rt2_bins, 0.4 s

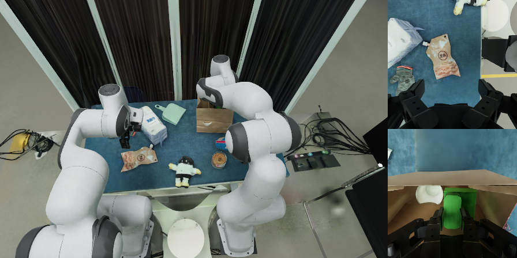R 571 -190 225, -1 -8 -100, -3 -100 8, 24. L 325 250 309, -1 2 -100, -100 1 1, 85. Camera -191 -11 1220, 52 -3 -85, -3 -100 2

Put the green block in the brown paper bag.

0 128 124 96 125 128 128 212 128 128 128 128 128 128 0
